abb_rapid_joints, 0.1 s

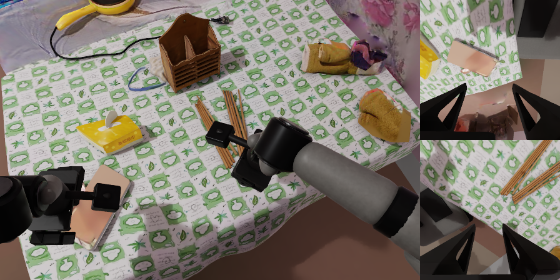R joints -39 55 -50 -125 19 73 -37, 402 -159 136, 10 16 -98, 88 -47 1, 52. L joints -54 73 -74 -141 -7 59 -58, 311 186 164, 1 2 -100, -100 -1 -1, 89. Camera 116 -73 809, 47 -1 -88, -2 -100 0
T_ROB_R: MoveAbsJ [-38.8,54.9,-49.6,-125.0,19.0,72.6,-37.4], vmax, fine, tool0;
T_ROB_R: g_MoveTo 51.9;
T_ROB_L: MoveAbsJ [-54.2,73.3,-74.0,-140.6,-7.1,58.6,-58.1], vmax, fine, tool0;
T_ROB_L: g_MoveTo 88.8;

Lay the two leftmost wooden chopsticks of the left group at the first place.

T_ROB_R: MoveAbsJ [-30.8,43.6,-39.4,-117.0,22.7,77.0,-30.0], vmax, fine, tool0;
T_ROB_R: g_MoveTo 33.5;
